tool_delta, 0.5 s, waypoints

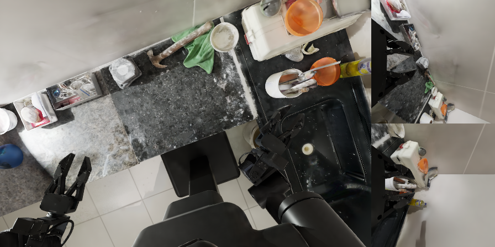R 347 647 -26, 60 11 79, 80 -4 -60, 43. L -358 590 -175, 19 45 87, 98 -1 -21, 43. Camera 880, -3 99 -10, 100 3 0

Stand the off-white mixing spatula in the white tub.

done
